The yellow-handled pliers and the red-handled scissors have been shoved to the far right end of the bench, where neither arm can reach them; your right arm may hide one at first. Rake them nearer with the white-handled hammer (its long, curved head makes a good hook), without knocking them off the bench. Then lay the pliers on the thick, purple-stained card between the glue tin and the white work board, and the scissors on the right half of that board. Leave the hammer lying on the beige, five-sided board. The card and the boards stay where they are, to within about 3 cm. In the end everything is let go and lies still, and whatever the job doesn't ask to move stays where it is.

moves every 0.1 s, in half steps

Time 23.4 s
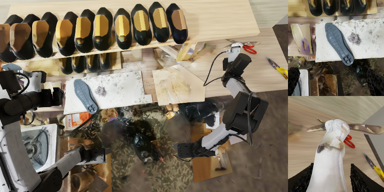C573 R635689368548543577582446479048 L404644297497587549600500506094

R546426521532516484490
R546424521532516484490
R546422521532516484490
R546422521532516484490
R546424521532516484490
R546422521532516484490
R546424521532516484490
R546422521532516484490
R546422521532516484490
R546422521532516484490
R546422521532516484490
R500500500500500500490
R500500500
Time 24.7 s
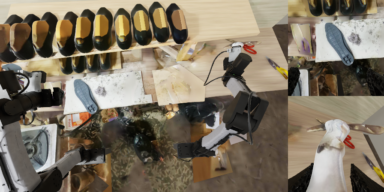C573 R635690369548544576582446480048 L404644297497587549600500506094

hold
R503486503507502496490
R508470508513504491490
R509462511517504490490
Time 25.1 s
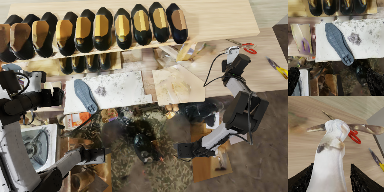C573 R634694367545550574584448484048 L404644297497587549600500506094

R511462512517504490490
R509462511517504490490
R511462512517504490490
R511462512517504490490
R511462512517504490490
R509462511517504490490
R509462511517504490490
R509462511517504490490
R511462512517504490490
R511462512517504490490
R509462513517502490490
R509462513517502492490
R509462513517502490490
R509462513517502490490
R509464513517502490490
R509462513517502490490
R509462513517502490490
R509462513517502490490
R509462513517502492490
R522460517520504489490
R536460520520506489490
R562458530523510486490
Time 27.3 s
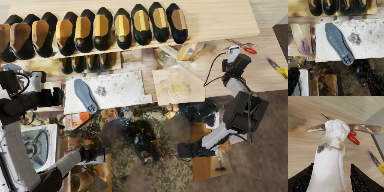C573 R635693368546548575583448482048 L404644297497587549600500506094

R587458537526514482490
R589454540526514480490
R593444539529516479490
R592436541531516478490
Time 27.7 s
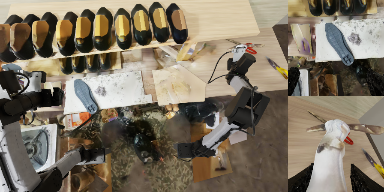C573 R647695371551544574581447475048 L404644297497587549600500506094

R586432541532516476490
R592432541530516475490
R597434540530518475490
R586438535527516477490
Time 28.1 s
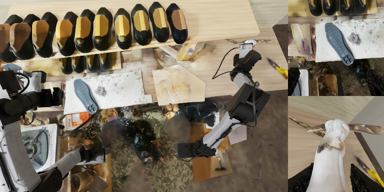C573 R658693377557536574577445467048 L404644297497587549600500506094

R585442538527518477490
R586446543525518476490
R581448558525518478490
R572454556524516480490
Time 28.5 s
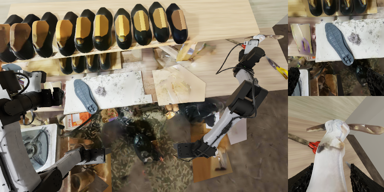C573 R669692385563527573572444459048 L404644297497587549600500506094

R554456538519514483490
R544464529516512488490
R539472525512512489490
R537474525511510491490
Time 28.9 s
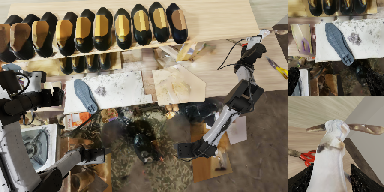C573 R674691392566521572569443454048 L404644297497587549600500506094

R533478522510510493490
R529480516508510492490
R523478508508510492490
R521478506508510494490
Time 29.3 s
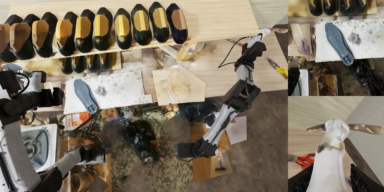C573 R677692395567521571568443453048 L404644297497587549600500506094

R521476508508508492490
R521472512510508493490
R521472512510508493490
R519472507510508493490
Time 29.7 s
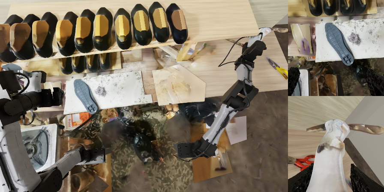C573 R678692397567520571567443453048 L404644297497587549600500506094

R516472502510508493490
R513474499508508492490
R513470499510508493490
R513468499510508493490
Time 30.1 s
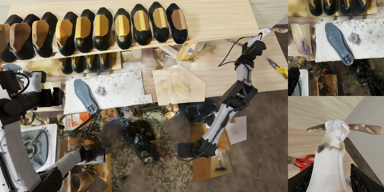C573 R678694397567521571567443453048 L404644297497587549600500506094

R513466499510508493490
R511464499510508493490
R511464499513506491490
R511464499513506491490
R511464499513506491490
R511466499513506491490
R511466499512506493490
R511466499513506491490
R511464499513506491490
R513478499512506493490
R513490499512508495490
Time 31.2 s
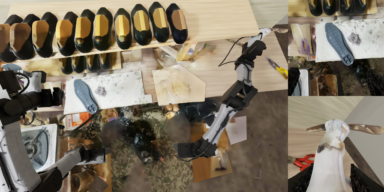C573 R679694397568522570567443453048 L404644297497587549600500506094

R515520498510508501490
R518546497511508505490
R519532497512508503490
R519538497512508503490
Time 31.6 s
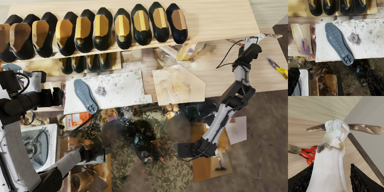C573 R678705397567527569570445454048 L404644297497587549600500506094

R524534496513508504490
R523504498517508499490
R523500498516508500490
R521498500514508502490
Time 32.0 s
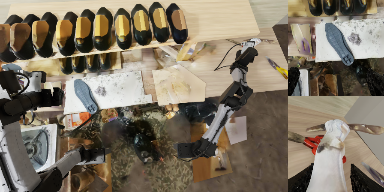C573 R679713396567530568571449453048 L404644297497587549600500506094

R518508497510506503490
R512522493507506506490
R503520476502504509490
R493520459497502510490
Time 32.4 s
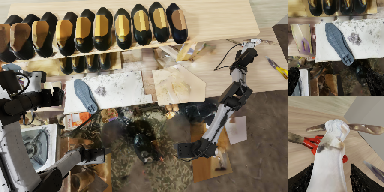C573 R680715395567529568572453449048 L404644297497587549600500506094

R481518436493500510490
R472510422487498511490
R464508415485498510490
R460508414487496509490
